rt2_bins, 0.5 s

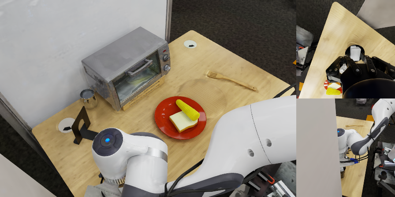R 480 405 136, 0 0 -100, 86 50 0, 47. Camera 262 486 902, 46 -42 -78, -67 -74 0

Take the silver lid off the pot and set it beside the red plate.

0 128 128 159 128 128 128 120
